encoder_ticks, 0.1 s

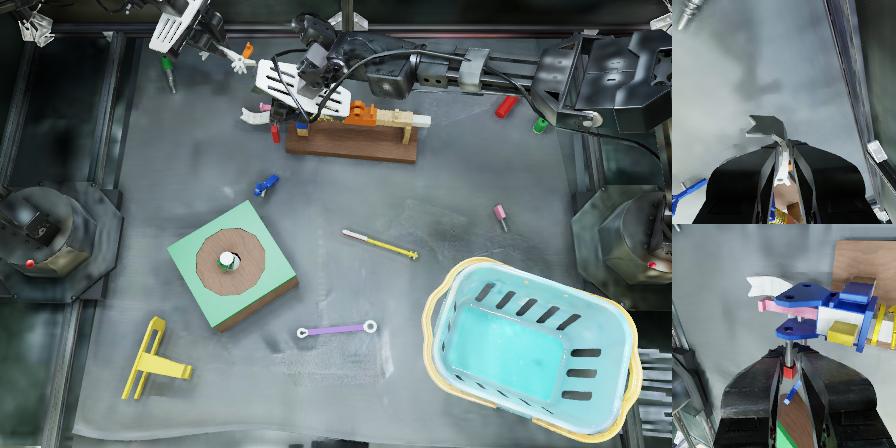R joints -21 33 -16 8 42 70, 192 110 92, 9 50 -86, -6 -86 -50, 4. L joints 63 10 20 -25 51 -74, 325 212 87, 0 -38 -92, 87 -45 19, 5. Camera -248 -5 862, 32 2 -95, 2 -100 -2
1807,2421,1871,2137,2525,2844,4,2765,2161,2274,1761,2633,1204,5

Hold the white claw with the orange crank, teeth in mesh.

1807,2421,1871,2137,2525,2844,0,2713,2136,2326,1713,2474,1231,0
